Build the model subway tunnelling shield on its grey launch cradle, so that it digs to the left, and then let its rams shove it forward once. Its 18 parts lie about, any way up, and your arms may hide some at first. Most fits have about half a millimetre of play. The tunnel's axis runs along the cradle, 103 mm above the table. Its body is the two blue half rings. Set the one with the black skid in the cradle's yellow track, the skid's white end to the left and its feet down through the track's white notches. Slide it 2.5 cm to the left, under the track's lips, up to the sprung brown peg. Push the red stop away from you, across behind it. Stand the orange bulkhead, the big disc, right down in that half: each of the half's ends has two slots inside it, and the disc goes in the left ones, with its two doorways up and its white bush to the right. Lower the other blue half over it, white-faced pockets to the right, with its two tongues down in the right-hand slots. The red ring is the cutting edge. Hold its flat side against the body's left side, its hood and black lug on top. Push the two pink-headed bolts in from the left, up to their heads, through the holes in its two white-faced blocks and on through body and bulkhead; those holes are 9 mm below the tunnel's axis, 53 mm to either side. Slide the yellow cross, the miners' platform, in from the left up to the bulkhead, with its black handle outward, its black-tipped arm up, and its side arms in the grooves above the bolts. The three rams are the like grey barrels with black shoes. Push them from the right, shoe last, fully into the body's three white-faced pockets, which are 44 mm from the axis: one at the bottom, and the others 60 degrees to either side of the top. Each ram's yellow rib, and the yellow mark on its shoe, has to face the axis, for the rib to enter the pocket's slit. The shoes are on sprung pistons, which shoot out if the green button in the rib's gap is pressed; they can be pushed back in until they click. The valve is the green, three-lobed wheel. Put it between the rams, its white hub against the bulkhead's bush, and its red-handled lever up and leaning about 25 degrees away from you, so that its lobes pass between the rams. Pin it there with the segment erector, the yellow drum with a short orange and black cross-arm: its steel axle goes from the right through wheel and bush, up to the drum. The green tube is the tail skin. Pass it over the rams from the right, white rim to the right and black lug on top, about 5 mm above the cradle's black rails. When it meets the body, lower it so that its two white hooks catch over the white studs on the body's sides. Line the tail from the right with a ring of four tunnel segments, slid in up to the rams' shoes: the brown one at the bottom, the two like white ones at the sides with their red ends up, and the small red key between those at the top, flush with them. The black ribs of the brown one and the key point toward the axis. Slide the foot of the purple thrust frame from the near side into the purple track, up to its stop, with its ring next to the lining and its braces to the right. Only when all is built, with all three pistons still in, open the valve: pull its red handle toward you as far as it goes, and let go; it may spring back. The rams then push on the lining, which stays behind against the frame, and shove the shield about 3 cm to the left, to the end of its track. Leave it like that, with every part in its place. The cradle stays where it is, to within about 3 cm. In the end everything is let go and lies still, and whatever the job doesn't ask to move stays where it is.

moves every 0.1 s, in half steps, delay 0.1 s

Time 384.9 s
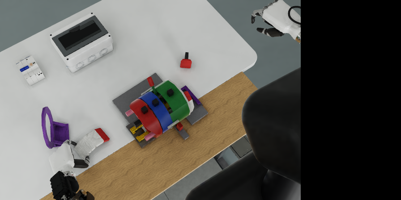C565 R584728419436577496430445545020e649661351 L436790334552563557430493571055e454703253

L500500500500500500460
L500500500500500500460
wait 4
R483494490496492500500 L500480500
R466488483492486498500 L500460500
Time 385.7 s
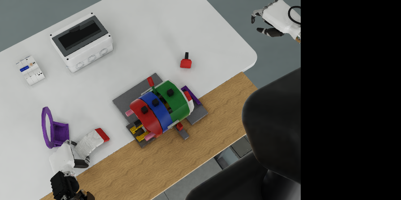C565 R583728419437577494429445545021e649660351 L437790334552563557430494571055e453702252

R448478473487480499500 L506436494504502493490
R438474463484474500500 L516428488507504488490
R423466453478470502500 L538422482511508476490
R414462445473468503500 L556416478514512467490
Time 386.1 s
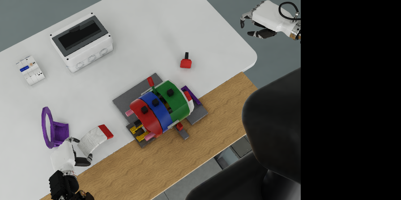C565 R573725412440576476422451540021e649659351 L442779333559556558432497573055e448695247

R402456438469466506500 L568410481512518466490
R398456436467466506500 L570406489513524468490e490466456
R397454433467464506500 L573400504513528468490e492472473
R398454432469466506500 L577410506508530470490
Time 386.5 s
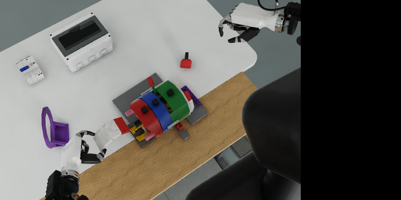C565 R555717399447564445415457532021e644659355 L458761333579533552444505582055e445688239

R399456430472466505500e446510539 L579406514508532473490
R400458425472464505500e438514541 L580398522512532475490
R408466428469466503500 L582402516515532474490
R411468430469464501500 L585402516517532473490
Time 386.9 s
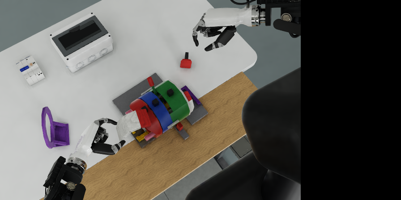C565 R535708386461547421411460520021e633660362 L475743336593512534465509593055e444684239

R419468436471468502500 L586410518516530475490
R426472440473472503500 L587414521516528475490
R443480443478476502500 L578424528514524476490
R453486444483480502500 L571434533511522476490
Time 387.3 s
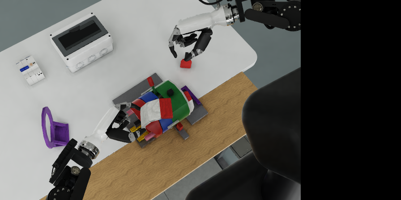C565 R520702374479528407408461509021e618661368 L492727340599492515485503599055e444684245

R469494448488486500500e474520506 L557446537506520481490
R478500453493492501500e488520505 L553452537503518483490
R492506473 L544460532501514487490e516522541
R499504490 L538470526501510489490e515522534
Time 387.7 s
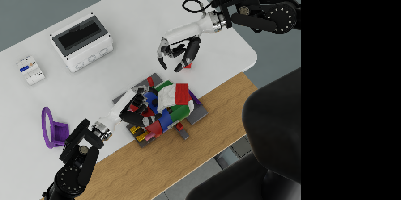C565 R514701365486521403408460504021e612664369 L504716347598479502498501600055e446687254

L523490513498506495490
L510498503
hold
hold
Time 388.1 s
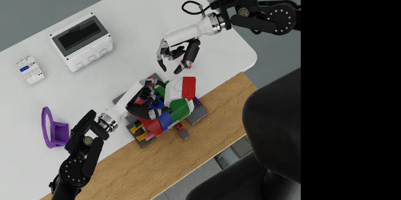C565 R514701364486521403408460504021e612664369 L508714350597476499502502600055e447690258

hold
R499506486
R499512469499500497500
R496510461
R496508461
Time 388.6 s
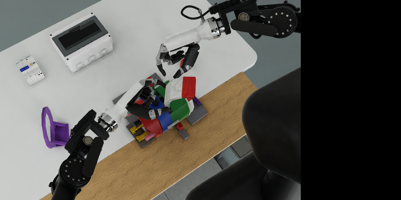C565 R514702360486521403408461505021e613664369 L508714350597476499502502600055e447690258

R497506469
R498504476
R500502488
R500500496
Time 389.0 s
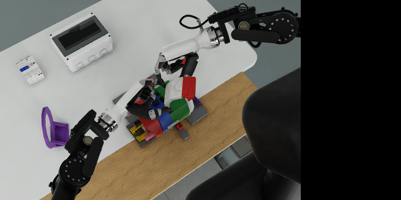C565 R513703355487521403408462504021e614664369 L508714350597476499502502600055e447690258

hold
hold
R500498500500500500476
R500498500500500500476
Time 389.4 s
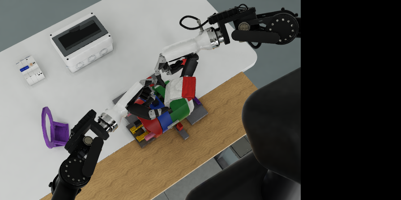C565 R513704355487521403408462504015e614664369 L508714350597475499502502600055e447690258

R500498500500500500493
R498498499500500500494
R500498500500500500494
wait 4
L500500500500500500519
L500500500500500500519
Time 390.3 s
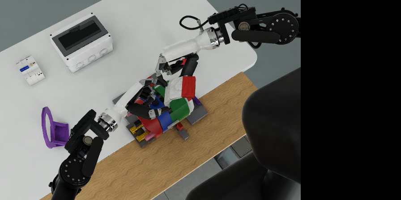C565 R513704355487521403408462504009e614664369 L508714350597475499502502600055e447690258

L500500500500500500516
L499498502501500498505
hold
hold
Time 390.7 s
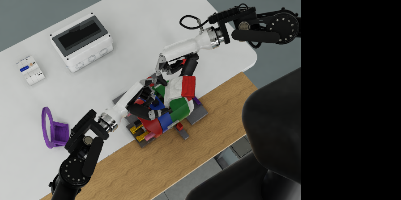C565 R513703354487521403408462504009e614664369 L508714350597476498502501600065e447690258

hold
hold
R507512516497508496494 L481494501
R515524534498514492494 L461490501
R527538554495522488494 L433486501500494504500
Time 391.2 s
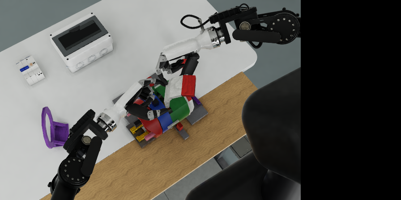C565 R514704356484520403407463507009e615664369 L506713350597475498503502600065e447689258

R534542567494528485494 L418482500501490507500
R545556583494536485494 L396494485503480523500
R552562591495540488494 L385506472504470534500
R559574595497542489494 L376518456503460543500e484452394
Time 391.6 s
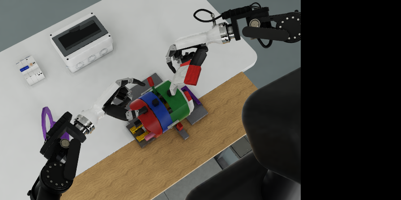C565 R521713370466519408408472528009e621666368 L489711348599484506494500600065e444683251

R558578597500542491494 L373524445501456547500e494448389
R556592589501540494494 L371532439496458544500
R554604580501538494494 L371530439495460541500
R544614564502534497494 L371526439495462541500
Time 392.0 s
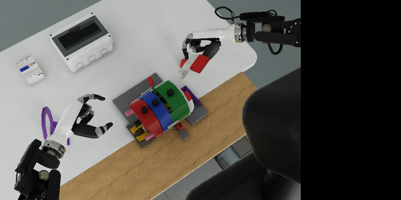C565 R532729389441522422419475553009e627671367 L464715338593513534467492594065e443673232

R532616553503530499494e494568499 L375528437495462541500
R522614535500524500494e488576498 L376526435496460544500
R512608527499522502494 L381526433495460545500
R500596509501518503494 L388522437494462543500
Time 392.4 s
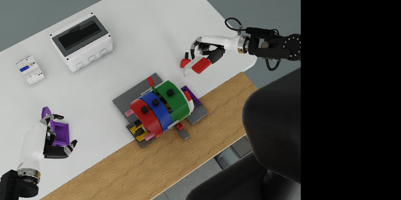C565 R538751400427524437432473568009e625683366 L438718325573539557447480582065e446663221

R489584496500516504494 L397522442495466538500
R476556482498508503494 L411520450498470533500
R466534474497504501494 L421516456498472529500
R475512484 L435514461496476523500
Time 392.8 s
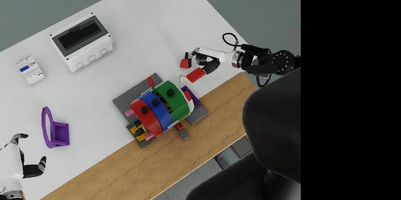C565 R535765399421523444439472574009e621693365 L418721314545556570436465569065e448658217

R490504490 L443510466498478520500
L468504480501488510500
L491502492
hold
